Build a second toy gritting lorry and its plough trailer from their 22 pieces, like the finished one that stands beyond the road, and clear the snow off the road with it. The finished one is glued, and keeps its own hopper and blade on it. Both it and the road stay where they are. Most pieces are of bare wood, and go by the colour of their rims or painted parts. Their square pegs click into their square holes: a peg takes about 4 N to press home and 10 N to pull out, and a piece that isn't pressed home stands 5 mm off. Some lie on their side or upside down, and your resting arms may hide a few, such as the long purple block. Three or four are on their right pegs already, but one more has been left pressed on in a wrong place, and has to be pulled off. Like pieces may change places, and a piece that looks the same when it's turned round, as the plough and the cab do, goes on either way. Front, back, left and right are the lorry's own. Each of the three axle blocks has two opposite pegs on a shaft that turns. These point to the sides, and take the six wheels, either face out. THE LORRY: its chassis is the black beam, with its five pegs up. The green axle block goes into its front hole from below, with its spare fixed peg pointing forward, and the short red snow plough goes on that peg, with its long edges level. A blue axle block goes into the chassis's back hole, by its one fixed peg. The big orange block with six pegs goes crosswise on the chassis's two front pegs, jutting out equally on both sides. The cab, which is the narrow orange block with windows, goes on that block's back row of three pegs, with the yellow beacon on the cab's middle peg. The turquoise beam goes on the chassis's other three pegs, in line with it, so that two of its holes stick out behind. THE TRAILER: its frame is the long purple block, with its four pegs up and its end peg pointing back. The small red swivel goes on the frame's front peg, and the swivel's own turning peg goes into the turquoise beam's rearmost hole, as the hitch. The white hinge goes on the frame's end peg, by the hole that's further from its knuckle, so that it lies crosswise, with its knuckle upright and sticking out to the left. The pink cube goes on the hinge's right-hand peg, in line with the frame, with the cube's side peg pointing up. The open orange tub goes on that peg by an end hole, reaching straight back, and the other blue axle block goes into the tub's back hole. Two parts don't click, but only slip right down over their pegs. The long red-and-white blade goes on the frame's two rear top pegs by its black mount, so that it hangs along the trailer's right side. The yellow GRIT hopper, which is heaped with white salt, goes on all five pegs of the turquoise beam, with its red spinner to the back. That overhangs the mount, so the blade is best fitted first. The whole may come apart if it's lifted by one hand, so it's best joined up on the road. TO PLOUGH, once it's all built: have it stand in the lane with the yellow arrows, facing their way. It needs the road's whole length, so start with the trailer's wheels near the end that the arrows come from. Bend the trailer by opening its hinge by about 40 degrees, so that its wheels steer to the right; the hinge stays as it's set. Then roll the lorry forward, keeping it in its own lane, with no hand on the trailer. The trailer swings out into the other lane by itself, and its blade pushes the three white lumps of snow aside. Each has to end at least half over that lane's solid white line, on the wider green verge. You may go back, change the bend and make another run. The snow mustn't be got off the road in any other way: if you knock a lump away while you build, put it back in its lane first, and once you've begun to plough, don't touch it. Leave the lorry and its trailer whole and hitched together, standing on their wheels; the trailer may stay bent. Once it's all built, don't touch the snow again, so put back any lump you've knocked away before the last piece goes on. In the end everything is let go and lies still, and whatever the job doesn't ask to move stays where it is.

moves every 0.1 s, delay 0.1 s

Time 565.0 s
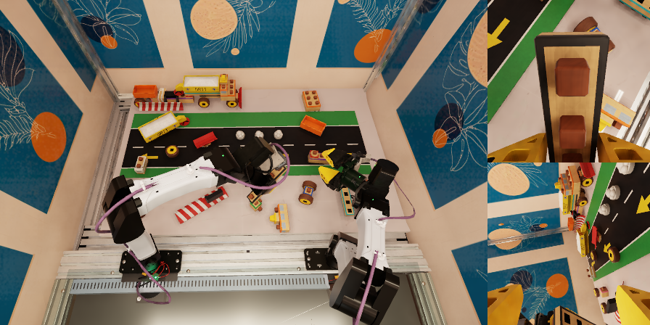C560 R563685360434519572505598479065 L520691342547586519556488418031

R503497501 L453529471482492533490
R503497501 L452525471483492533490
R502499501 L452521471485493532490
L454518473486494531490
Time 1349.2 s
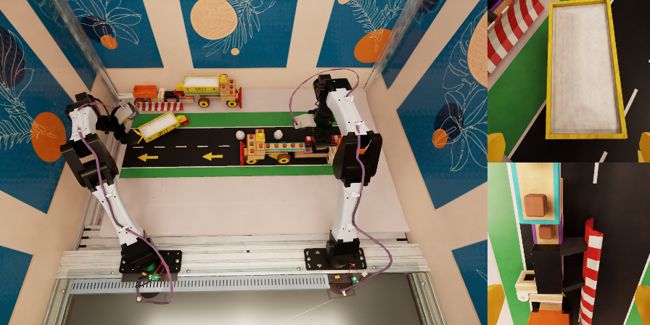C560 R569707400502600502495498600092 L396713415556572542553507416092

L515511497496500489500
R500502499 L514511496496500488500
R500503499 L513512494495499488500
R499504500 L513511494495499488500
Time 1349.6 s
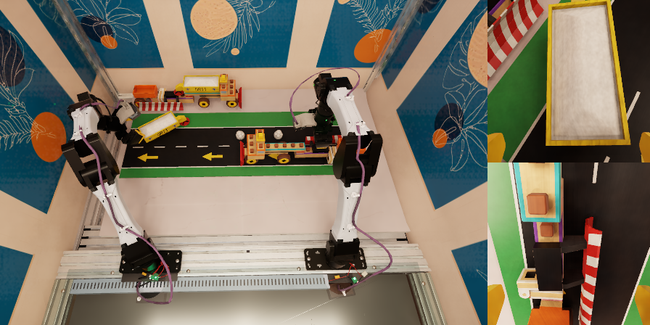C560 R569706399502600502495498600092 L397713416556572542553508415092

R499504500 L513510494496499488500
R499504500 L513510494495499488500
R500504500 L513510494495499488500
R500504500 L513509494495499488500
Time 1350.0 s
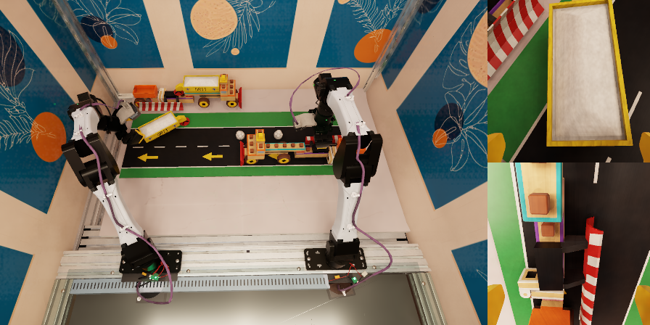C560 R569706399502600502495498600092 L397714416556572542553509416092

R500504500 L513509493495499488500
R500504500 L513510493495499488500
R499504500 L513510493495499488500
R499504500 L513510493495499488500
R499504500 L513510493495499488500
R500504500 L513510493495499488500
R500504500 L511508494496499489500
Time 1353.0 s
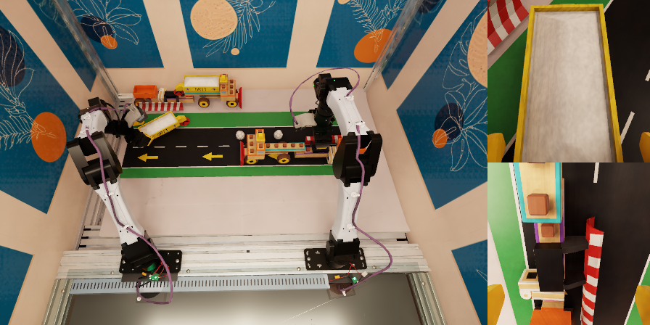C560 R569707399502600501496499600092 L405720417562568539554500416092

R499502500 L506509507
R499502500 L504509506
L503510505
L503511504
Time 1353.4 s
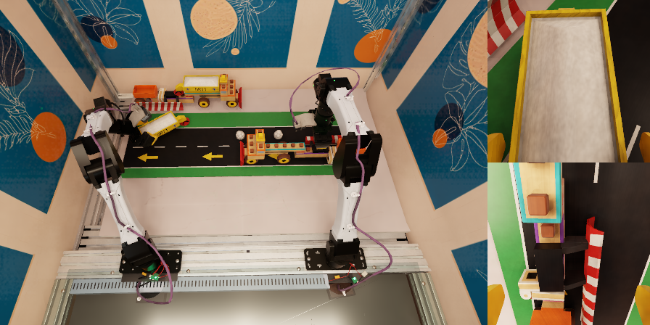C560 R569707399502600501496499600092 L407722419562567540554500416092

L503510504
L503510503
L503510504
L502509503
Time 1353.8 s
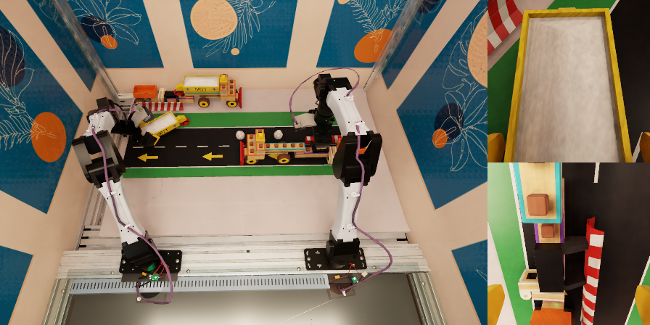C560 R569707399502600501496499600092 L408723419563567540554500416092

L501508502
L499506501
L498506500
L498506500
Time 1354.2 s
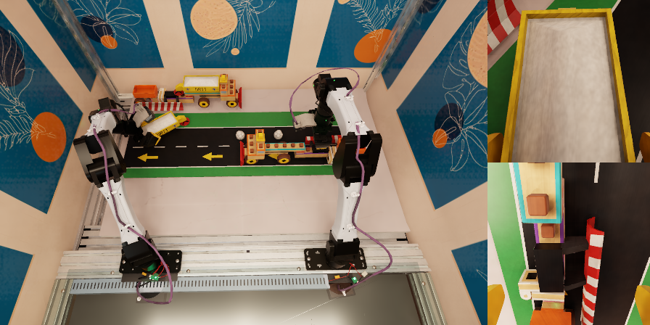C560 R569707399502600501496499600092 L409724420563567540554500416092

L498506500
L499506500
L498505500
L498505500
L498505500
L499505500
L499505500
L499505500
L499505500
L498505500
L498505500
L499504500
L498503500
L498502500
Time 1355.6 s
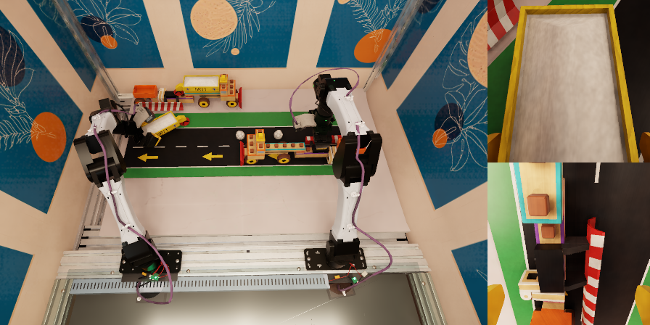C560 R569707399502600501496499600092 L409725420563567540554500416092

L498502500
L499502500
L499502500
L498502500
L498502500
L499502500
L499502500
L498502500500499500460
L499502500500500500460
L499502499500500500460
L499502499499500500460
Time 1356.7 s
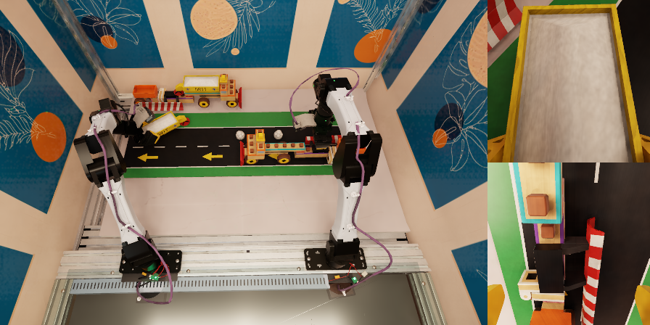C560 R569707399502600501496499600092 L409725420563567540554500416072

L499501499499500500460
L499501499499500500460
L499501499
L499501499
hold
hold
L498501500
L498501500
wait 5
L499492500
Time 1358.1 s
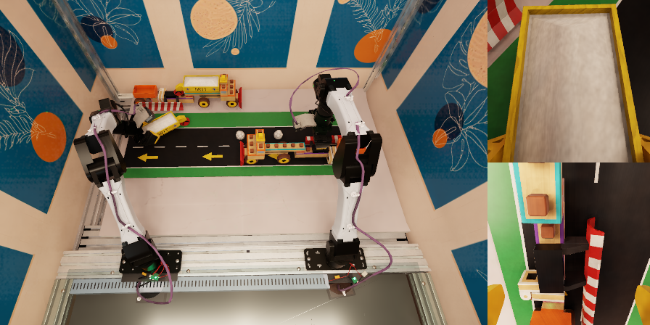C560 R569707399502600501496499600092 L409725420563567540554500416072

L499483500
L505468499502501501490
L511454498504503502490
L523438498509506504490
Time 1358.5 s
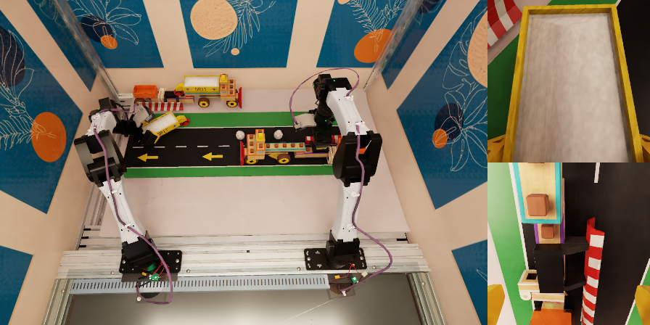C560 R569707399502600501496499600092 L410724419563568537554496416072

L534422497514509505490
L530424499515508505490
L534416495518509505490
L536418489518510505490
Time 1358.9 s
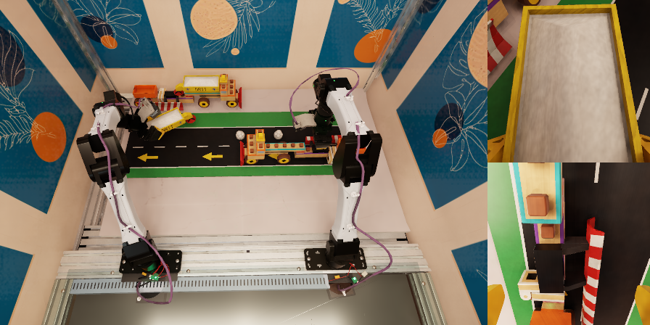C560 R569707399502600501496499600092 L419713420564567537548504412072

L528435488515508503490
L534434484515510503490
L539433480516511503490
L547428473518513503490
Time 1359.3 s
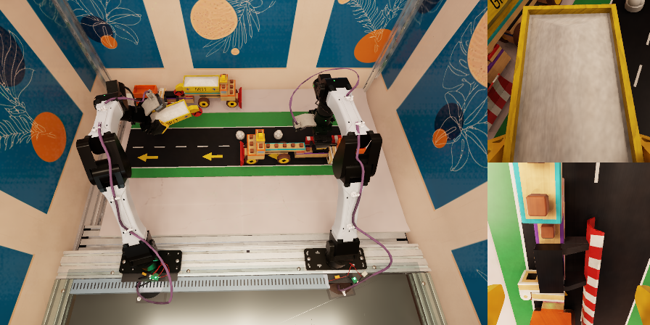C560 R569707399502600501496499600092 L427701417565566538540512409072

L537436477516511503490
L538434475518511503490
L534442474517511502490
L535446471516511502490
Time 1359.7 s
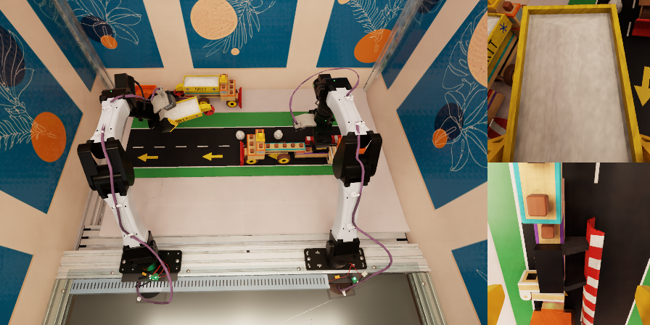C560 R569707399502600501496499600092 L439690411567565536530521407072

L537445470517512501490
L527453476514509501490
L527457474513509500490
L529460472513510500490
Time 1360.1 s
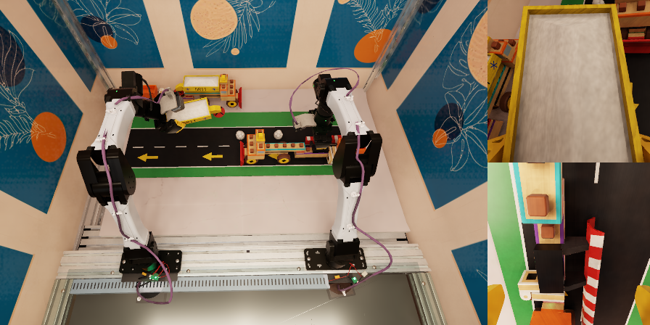C560 R569707399502600501496499600092 L448683405570563534521527406072

L535460466513512500490
L529460472513510500490
L528463470513511499490
L529470468511512499490
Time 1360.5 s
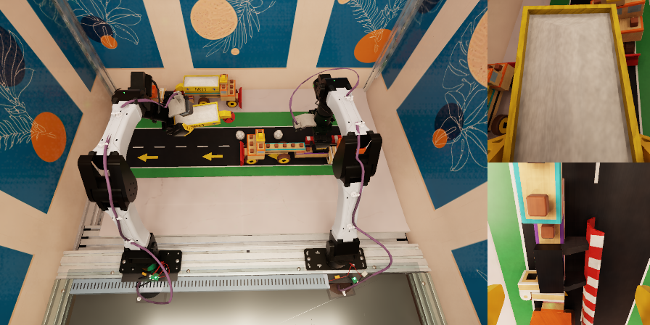C560 R569707399502600501496499600092 L458679399572563529511531406072

L534474463510513499490
L539478461509515499490
L538482460508515498490
L534486463507515498490
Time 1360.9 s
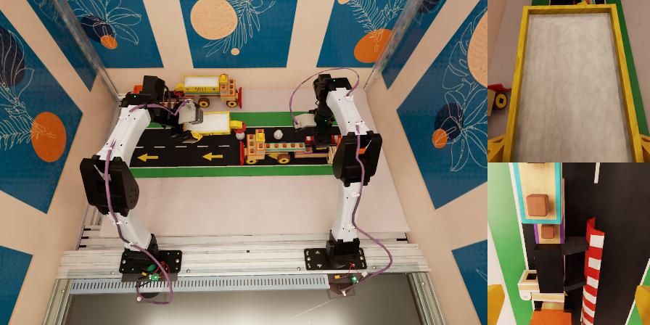C560 R569707399502600501496499600092 L469681389575564519498530405072

L531492464505514498490
L529496466504514498490
L529500465503514498490
L519492475504510497490
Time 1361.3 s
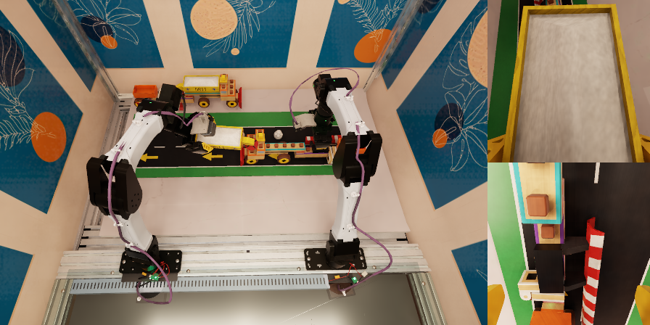C560 R569707399502600501496499600092 L478687380575566506485526405072

L518496476503510497490
L518502475501510498490
L522511470498512498490
L519507476499510498490
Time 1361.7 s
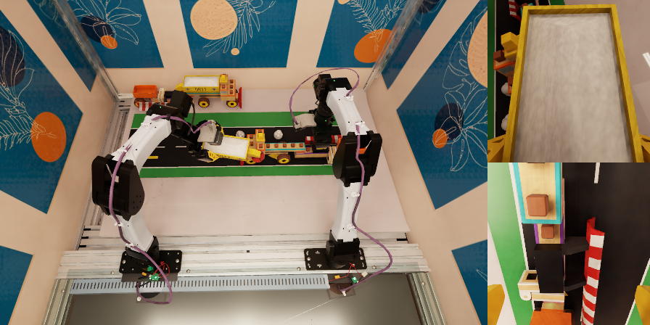C560 R569707399502600501496499600092 L483692374574567497476522406072

L517511477498509498490
L516515476496509499490
L518521472494511499490
L516514478497509498490
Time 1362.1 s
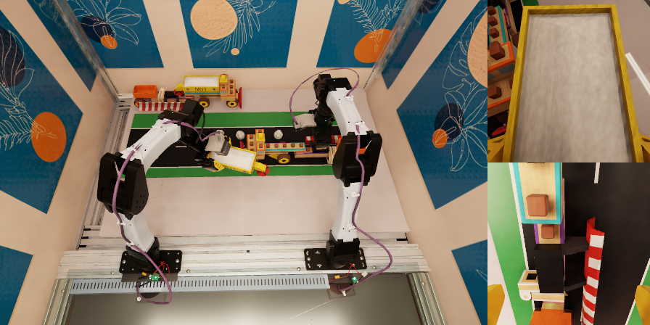C560 R569707399502600501496499600092 L488699367572568486467515407072

L513514477496509498490
L513514475496509498490
L515518472495510499490
L514521469493510499490
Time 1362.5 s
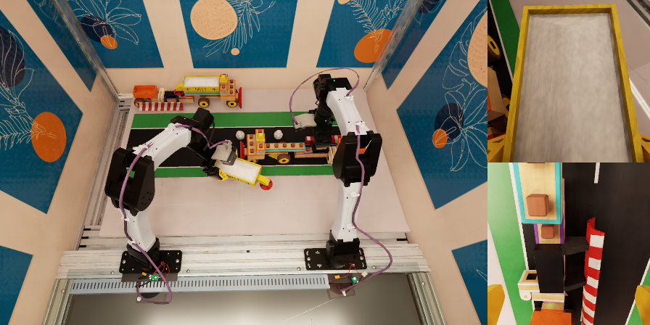C560 R569707399502600501496499600092 L492708361568569475459506409072

L512518472494509499490
L509513477496507498490
L507510483498506497490
L506507488500504496490
